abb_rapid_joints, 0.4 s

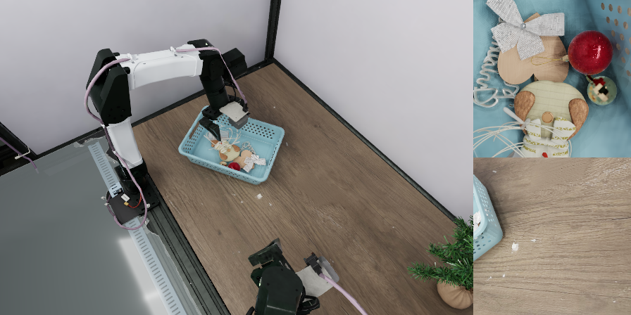R joints 43 38 50 -49 11 43, 189 -173 242, 69 40 -60, 10 -88 -46, 94. L joints -1 97 83 -72 23 77, 318 237 154, 6 -38 -92, -98 -21 2, 94. Camera 29 -214 832, 31 44 -84, 82 -57 0
T_ROB_R: MoveAbsJ [43.2,37.9,50.0,-49.5,10.8,43.0], vmax, fine, tool0;
T_ROB_R: g_MoveTo 94.0;
T_ROB_L: MoveAbsJ [-0.6,97.0,83.4,-72.4,22.5,76.6], vmax, fine, tool0;
T_ROB_L: g_MoveTo 94.0;

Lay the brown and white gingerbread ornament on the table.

T_ROB_L: MoveAbsJ [-1.9,99.8,86.3,-74.6,18.3,81.5], vmax, fine, tool0;
